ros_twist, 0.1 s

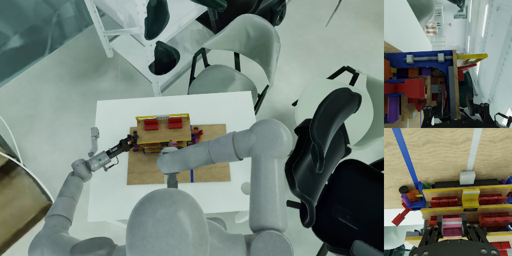R 433 21 118, 48 0 -88, 1 100 0, 29. L 486 183 124, 49 -87 -1, 1 0 100, 38. Camera 18 -35 1278, 40 -2 -92, -7 -100 -1

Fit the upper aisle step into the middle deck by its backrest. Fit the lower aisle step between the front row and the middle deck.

right_twist: {linear: {x: 0.000, y: 0.000, z: 0.000}, angular: {x: 0.00, y: 0.00, z: 0.00}}
right_gripper: {position: 0.000}
left_twist: {linear: {x: -0.001, y: 0.005, z: -0.004}, angular: {x: 0.00, y: 0.00, z: 0.00}}
left_gripper: {position: 0.000}
